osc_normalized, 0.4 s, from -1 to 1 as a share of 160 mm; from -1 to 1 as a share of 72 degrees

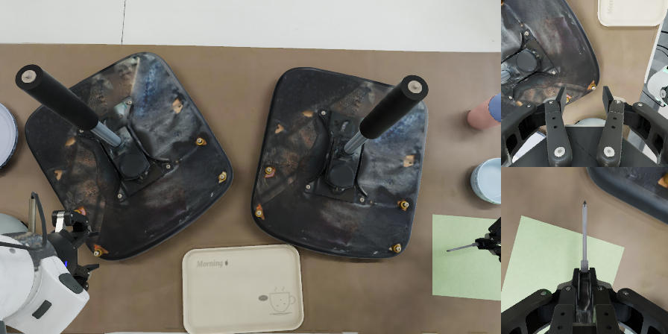R 396 -539 121, -8 25 -96, 97 22 -2, 14. L 389 281 302, 3 0 -100, -100 -7 -3, 52. Camera 450 15 874, 15 -1 -99, 1 -100 1

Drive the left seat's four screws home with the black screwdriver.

[0.016, 0.184, 0.080, 0.036, 0.044, -0.136, 0.99, 0.056, -0.368, 0.052, -0.003, -0.002, -0.001, -0.18]
